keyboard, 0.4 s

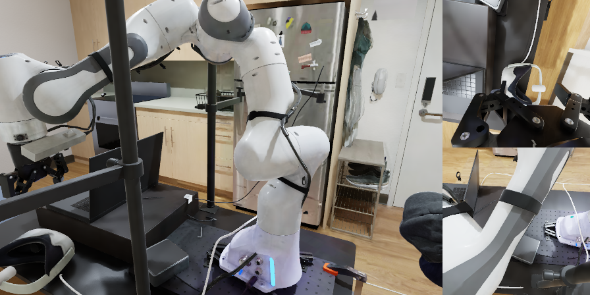R -444 335 622, 1 100 8, -36 8 -93, 87. Camera 574, 0 30 95, 100 0 0

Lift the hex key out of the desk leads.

> x1
